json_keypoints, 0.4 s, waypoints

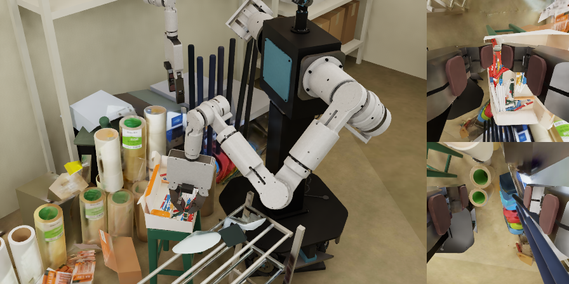R 352 -445 661, -2 0 -100, -2 -100 0, 101. L 501 180 539, 2 -20 -98, 86 -50 13, 21. Camera 862 1478 1755, -28 -78 -56, -94 34 0
{"right": {"points": [354.0, -444.6, 781.5, 352.9, -384.5, 661.3, 350.3, -505.4, 661.7]}, "left": {"points": [497.8, 205.0, 656.1, 518.3, 170.3, 541.3, 483.4, 190.6, 536.1]}}

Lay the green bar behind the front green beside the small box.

{"right": {"points": [353.8, -444.5, 781.1, 352.5, -384.3, 661.0, 350.0, -505.3, 661.3]}, "left": {"points": [517.9, 170.1, 662.5, 539.6, 143.7, 545.8, 516.7, 176.6, 541.0]}}
